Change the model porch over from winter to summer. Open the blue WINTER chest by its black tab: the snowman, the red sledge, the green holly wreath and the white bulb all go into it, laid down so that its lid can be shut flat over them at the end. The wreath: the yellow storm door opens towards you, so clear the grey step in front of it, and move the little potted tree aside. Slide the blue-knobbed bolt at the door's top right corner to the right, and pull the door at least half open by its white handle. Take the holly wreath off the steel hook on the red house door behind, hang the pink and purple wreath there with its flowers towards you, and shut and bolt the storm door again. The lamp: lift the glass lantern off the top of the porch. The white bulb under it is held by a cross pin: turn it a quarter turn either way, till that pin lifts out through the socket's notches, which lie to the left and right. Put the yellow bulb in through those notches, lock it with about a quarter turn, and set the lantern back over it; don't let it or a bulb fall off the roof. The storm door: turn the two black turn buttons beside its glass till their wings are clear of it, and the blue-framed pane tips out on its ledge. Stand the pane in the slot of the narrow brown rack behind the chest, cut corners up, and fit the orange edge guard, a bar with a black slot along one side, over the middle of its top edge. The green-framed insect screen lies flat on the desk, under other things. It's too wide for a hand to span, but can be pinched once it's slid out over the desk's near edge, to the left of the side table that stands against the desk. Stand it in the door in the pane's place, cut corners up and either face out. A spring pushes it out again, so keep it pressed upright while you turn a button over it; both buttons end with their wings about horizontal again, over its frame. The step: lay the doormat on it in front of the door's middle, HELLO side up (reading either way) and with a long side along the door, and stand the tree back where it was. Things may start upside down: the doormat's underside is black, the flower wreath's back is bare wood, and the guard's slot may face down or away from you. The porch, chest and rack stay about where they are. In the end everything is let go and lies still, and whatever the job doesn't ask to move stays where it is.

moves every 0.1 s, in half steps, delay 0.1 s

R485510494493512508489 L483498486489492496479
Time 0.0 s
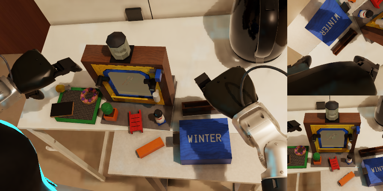C559 R513642322493598520432480571095e527619250 L420637343509595530587478544100e378617281

R470520488486522517489 L469494470476484493479
R458524485482530524482 L460486461470480488469
R457522487482532524485 L460480461470480485478
R456524484482532524480 L459480463470480485471
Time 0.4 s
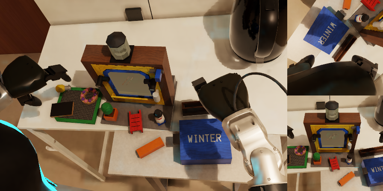C559 R507646320483598513448480583079e524624249 L413637336511598514580483557069e376615277

R457526482481530521485 L461478464471480486478
R460528482481530521480 L459478463471480486471
R457528482481530521485 L459478463470480488480
R457528482481530521482 L458478464470480488486
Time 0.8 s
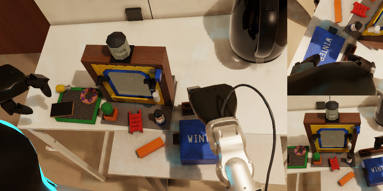C559 R500650317470595506468484593057e518630249 L405636329517598496571491570037e373611271

R459528483480530519487 L460478465471480486494
R471520486487520511492 L474482478483486490500
R473518487488516509500 L477484484486488492500
R471516486489516512500 L478488483485490494500
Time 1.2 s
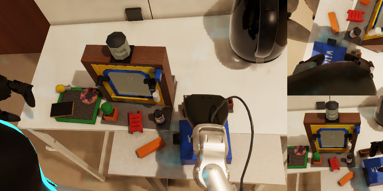C559 R495654315461592503485491598046e513635249 L399634324524596484563497578032e371608266

R469516487489516512500 L476490482482490494500
R478512490493510508500 L484490488489492496500
R482510492494506506500 L491494495497496498500
R480510491494506506500 L496496500
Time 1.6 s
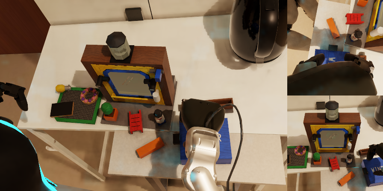C559 R491656314455589502495495600046e509638249 L396633322528594478559501581032e371607265

R478510490494508506500
R480508491494508506500
R479508493494506506500
R479508493494504506500
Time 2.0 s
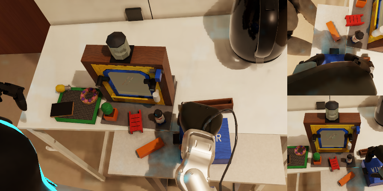C559 R489658313450587501502499600046e507639249 L396632322528594479559501581032e371607265

R482506494
R489502496
R490502497
R490500497
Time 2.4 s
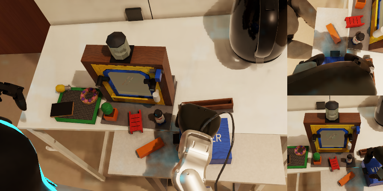C559 R488658313449586501503500600046e506640250 L396632322528594479559501581032e371607265

R490500497
R490500497
R492500498
R496498500
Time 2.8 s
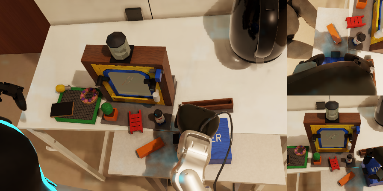C559 R487659313449586500502501600046e506640250 L396632322528594479559501581032e371607265

R498500499
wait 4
R493508500
R488516500
R487520499
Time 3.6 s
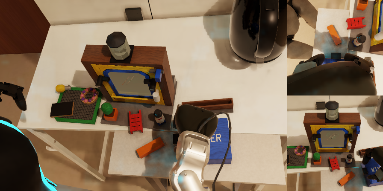C559 R486659312449586501501500600045e505640249 L396632322528594479559501581032e371607265

R493518500
R493516500
R493516500
R493518500
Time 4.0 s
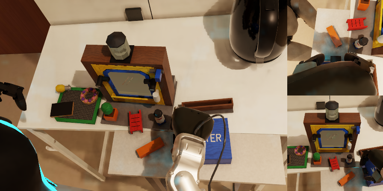C559 R484662313449586501502500600045e504641249 L396632322528594479559501581032e371607265

R493518500
R496514500
R498508499
R498504499
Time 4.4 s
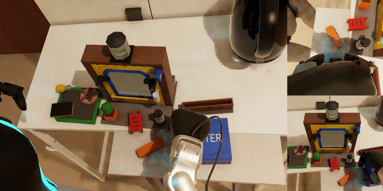C559 R483664313449586501502500600045e503641249 L396632322528594479559501581032e371607265

R498504499498500499495
R501504498498502499495
R501504498498502499489
R501502498500502500489
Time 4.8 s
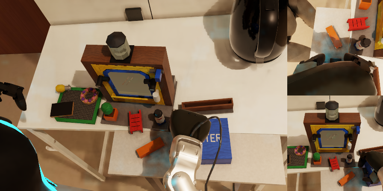C559 R483664313450586501502500600040e503641249 L396632322528594479559501581032e371607265

R500502500500500500489
R500502500500500500489
R499500502500500500489
R499498502500500500489
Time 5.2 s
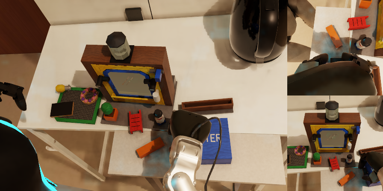C559 R483664312450586501502500600027e503641249 L396632322528594479559501581032e371607265

R500500500500500500489
R498500499500500500489
R498500499500500500495
R498500499500500500495
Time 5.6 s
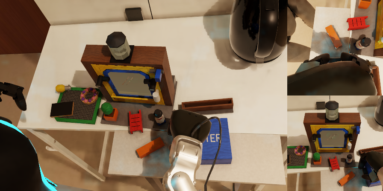C559 R483664313450587501502500600024e503641249 L396632322528594479559501581032e371607265

R500500500500500500495
R500500500500500500505
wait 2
R501480498499498497500
R503460499500500493500
R509446501501500491500
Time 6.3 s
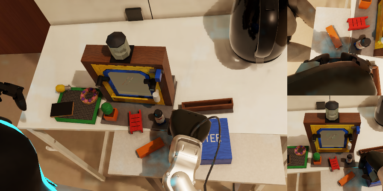C559 R483661312451587500502501600024e503641250 L396632322528594479559501581032e371607265

R513442501502500489500
R519442499502500489500
R523444500501502487500
R528446500501502487500
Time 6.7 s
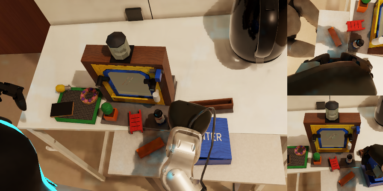C559 R486652312457590499501501600024e507639255 L396632322528594479559501581032e371607265

R532450500500504488500
R537452500502504489500
R541452501502504489500
R547454502503504488500
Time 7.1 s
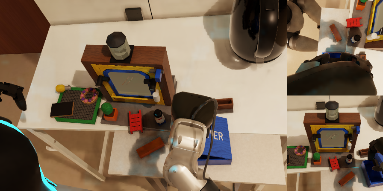C559 R491644312463593498501502600023e512635258 L396632322528594479559501581032e371607265

R549458503503502488500
R552462502502502489500
R554464503502502489500
R546472504502502492500
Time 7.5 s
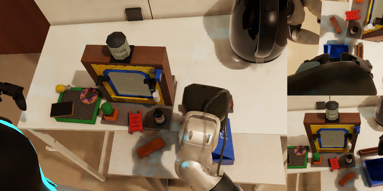C559 R498638312469595498501502600023e517631259 L396632322528594479559501581032e371607265

R536480502501504494500
R529486503503504495500
R528488504503504495500
R528488504503504495500
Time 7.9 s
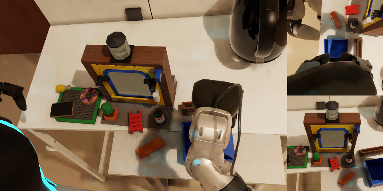C559 R502635312471596499500501600023e519628258 L396632322528594479559501581032e371607265

R528490504500504496500
R523492504
R519494504
R514496504
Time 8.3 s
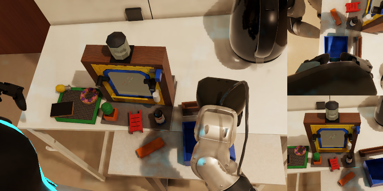C559 R504634312472596498500502600023e520627258 L396632322528594479559501581032e371607265

R514496504
R514496504
R514496504
R510498503
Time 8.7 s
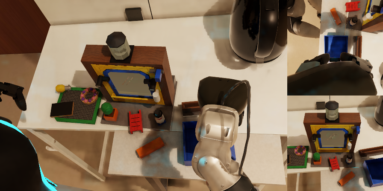C559 R505634312473596499501501600023e520627258 L396632322528594479559501581032e371607265

R506498501
R504498500
R504498500
R503500502
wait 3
R502500501501500498528
R500500500501500498528
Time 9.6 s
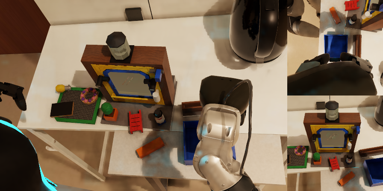C559 R506634312473596499502501600025e521627258 L396632322528594479559501581032e371607265

R500500500500500500519
R497498498500498500514
R497498498500498500510
R497498498500498500508
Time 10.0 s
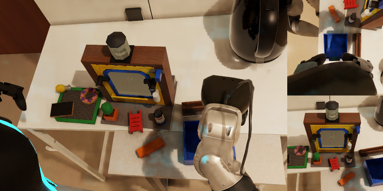C559 R506634312474597500503501600039e521627257 L396632322528594479559501581032e371607265

R496500500500498500506
R498500499500498500505
R498500499500500500505
R477510500500500500507
R453520501500500500507
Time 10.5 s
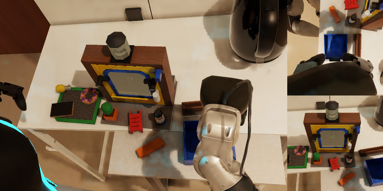C559 R505635312474597499501501600040e520628257 L396632322528594479559501581032e371607265

R462536501502500501506
R487550499501500498506
R519538499501502498505
R536518502501500498505
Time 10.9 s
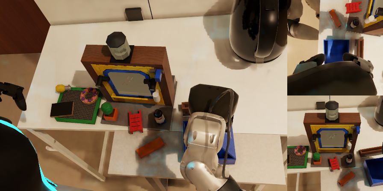C559 R501642312474597499502502600042e518630256 L396632322528594479559501581032e371607265

R552496502502500501505
R561484503502500501505
R571486501501500503505
R578492501501500503505
